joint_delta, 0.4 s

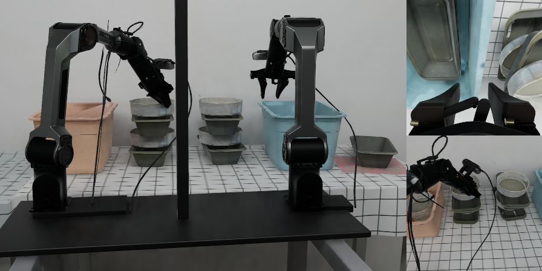R joints -1 95 -89 4 60 -7, 429 -289 225, 44 4 -90, -7 100 1, 41. L joints -31 103 -87 -19 43 30, 416 44 198, 41 -44 -80, 74 67 1, 4. Camera -1043 -22 414, 98 -3 -22, -3 -100 0

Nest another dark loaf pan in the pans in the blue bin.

R692480478366463701501 L522469425540609474496
